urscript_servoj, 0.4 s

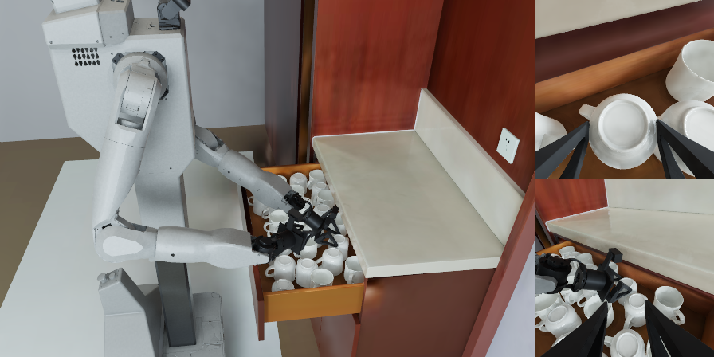R joints 21 -25 -8 100 -20 -3 41, 488 -289 252, 75 62 -22, 62 -78 -6, 40. L joints 17 -4 -40 -55 17 17 -13, 637 -149 79, 74 -31 -60, -39 -92 0, 68. Torso joints -42. Base. Camera 202 -1548 1342, 10 82 -56, 99 -12 0
servoj([0.3681, -0.4306, -0.1318, 1.7459, -0.3516, -0.0513, 0.7195]) # right
rq_move(143) # right
servoj([0.3026, -0.0668, -0.6976, -0.9555, 0.2950, 0.2908, -0.2333]) # left
rq_move(63) # left
set_torso([-0.042])
set_base([0.000, 0.000, 0.0000])

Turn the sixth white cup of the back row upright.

rq_move(141) # right
servoj([0.2886, -0.0493, -0.6948, -1.0069, 0.2954, 0.3211, -0.2380]) # left
rq_move(179) # left
